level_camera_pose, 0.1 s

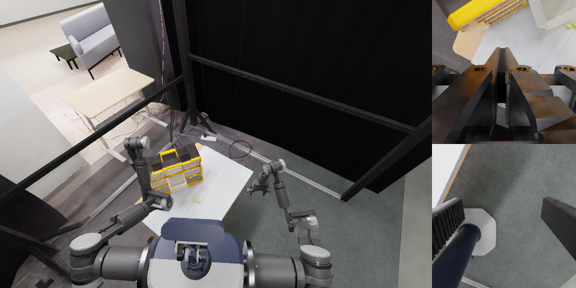R 259 1160 557, 1 100 7, 100 -1 -1, 75. L -412 1012 586, 0 100 1, 100 0 -9, 0. Camera 1355, 0 76 65, 100 0 0
R565790389501600507600499499075 L397753396500600501600500491000

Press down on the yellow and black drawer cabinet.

R548792390500599513600499504075 L404749403501600507599500490000
